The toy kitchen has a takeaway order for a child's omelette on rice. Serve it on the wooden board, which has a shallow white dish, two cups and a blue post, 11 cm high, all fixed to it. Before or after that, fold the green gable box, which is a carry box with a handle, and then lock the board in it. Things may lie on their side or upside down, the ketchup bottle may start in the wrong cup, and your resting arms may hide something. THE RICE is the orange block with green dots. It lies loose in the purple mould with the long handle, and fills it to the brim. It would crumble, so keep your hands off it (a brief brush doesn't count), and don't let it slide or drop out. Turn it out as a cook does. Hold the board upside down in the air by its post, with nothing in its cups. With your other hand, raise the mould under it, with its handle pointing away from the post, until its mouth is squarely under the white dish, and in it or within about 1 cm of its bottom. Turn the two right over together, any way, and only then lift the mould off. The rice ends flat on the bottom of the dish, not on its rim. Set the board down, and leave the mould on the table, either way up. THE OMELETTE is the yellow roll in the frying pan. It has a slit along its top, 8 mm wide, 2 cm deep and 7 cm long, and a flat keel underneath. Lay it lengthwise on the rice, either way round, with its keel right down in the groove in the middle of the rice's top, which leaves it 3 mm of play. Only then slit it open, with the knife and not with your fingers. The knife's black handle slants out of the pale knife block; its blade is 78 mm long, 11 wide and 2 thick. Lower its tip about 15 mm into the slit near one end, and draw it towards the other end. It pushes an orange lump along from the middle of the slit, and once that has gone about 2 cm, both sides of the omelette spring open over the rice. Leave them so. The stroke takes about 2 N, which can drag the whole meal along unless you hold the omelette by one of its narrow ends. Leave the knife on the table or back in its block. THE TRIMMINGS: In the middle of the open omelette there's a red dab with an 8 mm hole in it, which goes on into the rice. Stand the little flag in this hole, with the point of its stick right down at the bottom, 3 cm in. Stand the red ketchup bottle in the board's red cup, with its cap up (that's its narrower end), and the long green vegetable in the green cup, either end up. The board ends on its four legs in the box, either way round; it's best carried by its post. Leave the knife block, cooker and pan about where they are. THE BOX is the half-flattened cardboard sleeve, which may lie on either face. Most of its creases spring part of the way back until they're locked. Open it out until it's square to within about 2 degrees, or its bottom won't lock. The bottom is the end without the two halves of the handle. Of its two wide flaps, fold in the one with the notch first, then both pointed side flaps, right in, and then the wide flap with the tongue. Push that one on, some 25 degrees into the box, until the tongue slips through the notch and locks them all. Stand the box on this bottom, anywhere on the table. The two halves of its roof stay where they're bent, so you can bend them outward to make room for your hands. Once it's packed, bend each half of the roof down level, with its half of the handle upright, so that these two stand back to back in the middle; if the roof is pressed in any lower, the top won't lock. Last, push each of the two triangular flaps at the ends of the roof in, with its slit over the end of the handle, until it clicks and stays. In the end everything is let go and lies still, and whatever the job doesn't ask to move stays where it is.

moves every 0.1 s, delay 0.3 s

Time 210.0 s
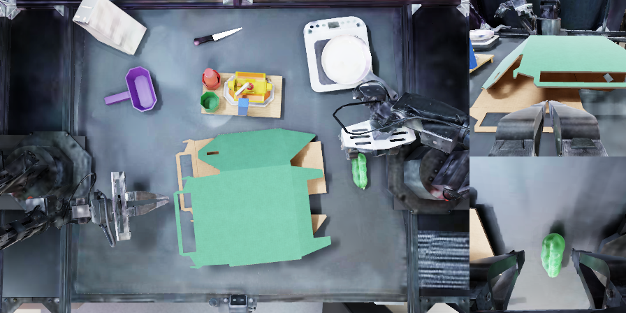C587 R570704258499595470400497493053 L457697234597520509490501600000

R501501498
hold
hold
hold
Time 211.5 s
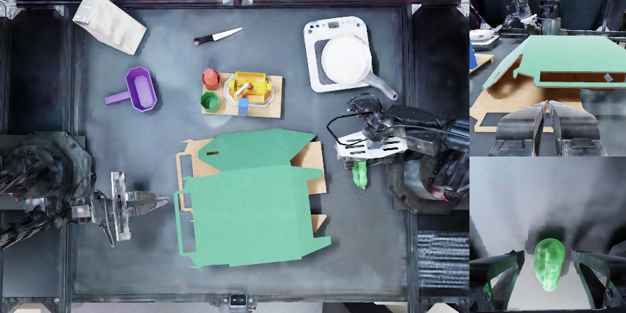C587 R572713253502594467400500492053 L457697234597520509490501600000

R500500500500500500475
R500500500500500501487
R500500500500500501487
R500500500500500500487
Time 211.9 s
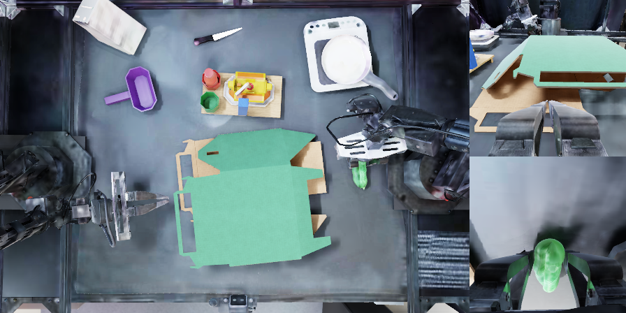C587 R572713253503594467400500492030 L457697234597520509490501600000

R499491501
R500483500
R499475501
R496472503
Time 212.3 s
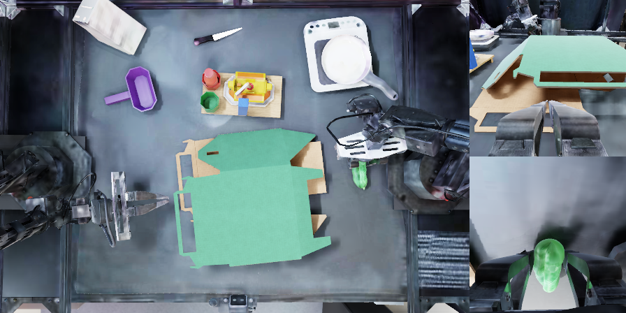C587 R572713253503594466400500492030 L457697234597520509490501600000

R495480504
R495489504
R495495504
R494495505
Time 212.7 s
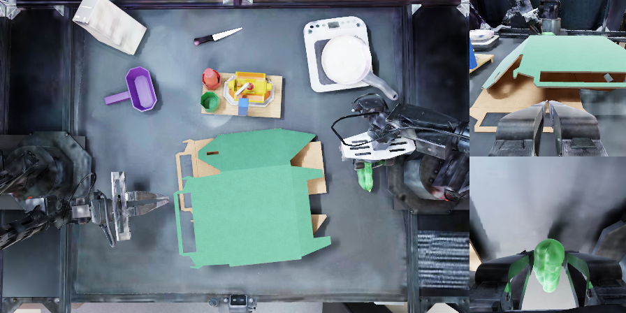C587 R573707252504594465400501492030 L457697234597520509490501600000

R495496505
R495496505
R497497503
R497498502
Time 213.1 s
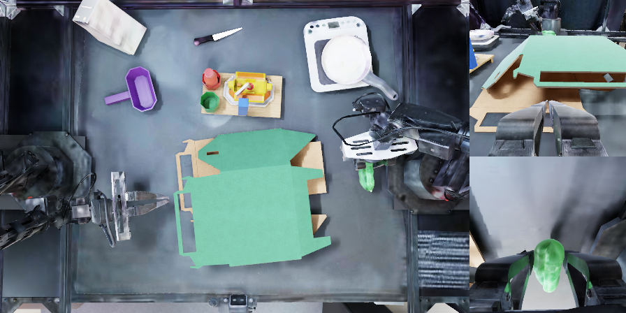C587 R573706252503594466400500491029 L457697234597520509490501600000

R499499501
hold
hold
hold
